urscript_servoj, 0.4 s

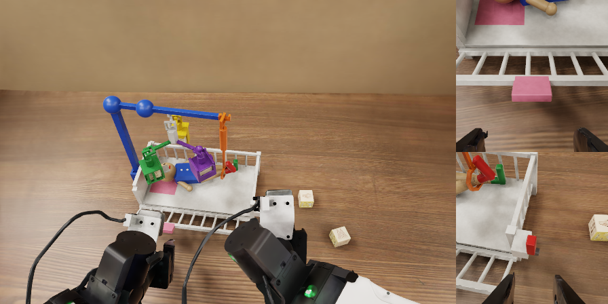R joints 55 77 37 -7 39 34, 278 -45 130, 81 7 -58, 8 -100 0, 25. L joints -30 50 15 -8 -19 -16, 248 169 85, 76 -7 -65, -10 -100 -1, 52. Camera 7 -5 703, 60 6 -80, 5 -100 -4
servoj([0.9531, 1.3503, 0.6533, -0.1305, 0.6730, 0.5959]) # right
rq_move(185) # right
servoj([-0.5285, 0.8741, 0.2572, -0.1390, -0.3330, -0.2820]) # left
rq_move(110) # left

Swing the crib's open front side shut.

servoj([0.9442, 1.3781, 0.6526, -0.1127, 0.6761, 0.5852]) # right
rq_move(183) # right
servoj([-0.5120, 0.9230, 0.2544, -0.1030, -0.3207, -0.2734]) # left
rq_move(111) # left
